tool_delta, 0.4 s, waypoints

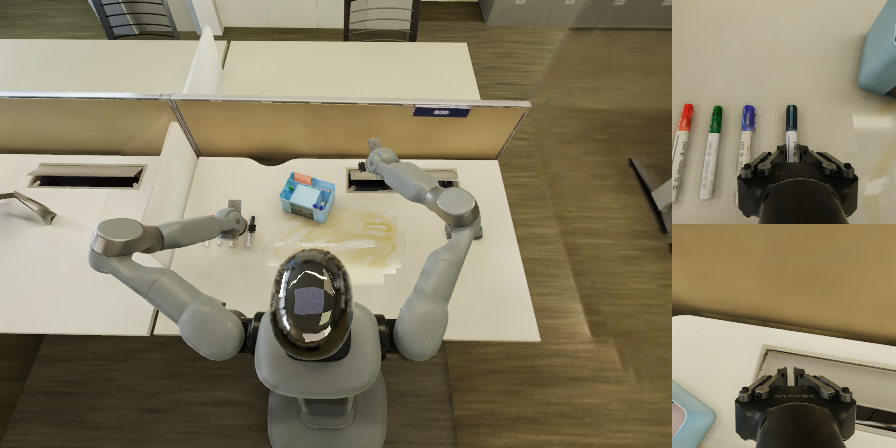R 118 1194 923, -11 82 56, 99 2 17, 10. L -354 1286 676, 1 92 40, 100 -1 -2, 15. Camera 1301, 0 88 48, 100 0 0

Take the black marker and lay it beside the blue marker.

R492516521498500500499 L500500500500500500485
